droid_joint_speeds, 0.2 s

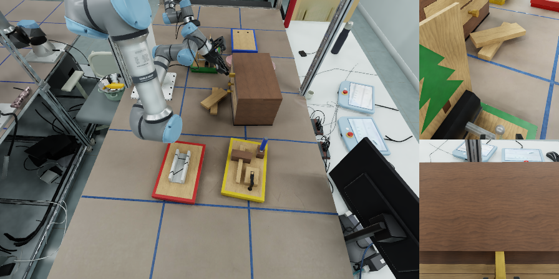R joints 22 -61 120 -92 67 69, 467 -122 236, 64 5 -76, 7 -100 0, 31. L joints -11 -81 -113 -164 -84 -17, 265 232 125, 29 -65 -71, -91 -41 0, 36. Camera 415 -1131 1006, -2 57 -82, 100 5 1

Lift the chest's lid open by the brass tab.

[0.03, 0.00, -0.08, 0.09, 0.02, -0.01, 0.66, 0.00, 0.00, 0.00, 0.00, 0.00, 0.00, 0.59]
